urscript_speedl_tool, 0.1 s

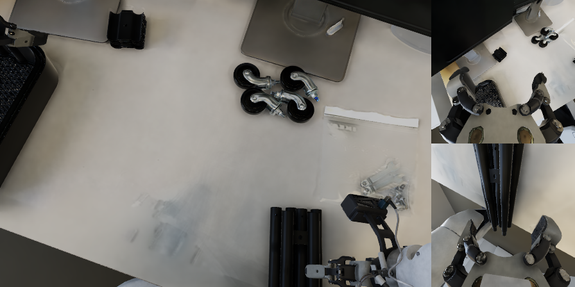R 209 792 8, -42 91 4, 91 42 -4, 120. L -303 588 401, 58 61 54, 68 0 -73, 120. Camera 898, 0 96 30, 100 0 0

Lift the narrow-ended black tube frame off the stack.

speedl(in_tool([0.000, 0.000, 0.000, 0.00, 0.00, 0.00]), a=5) # right
rq_move(0) # right
speedl(in_tool([0.000, 0.000, 0.000, 0.00, 0.00, 0.00]), a=5) # left
rq_move(0) # left
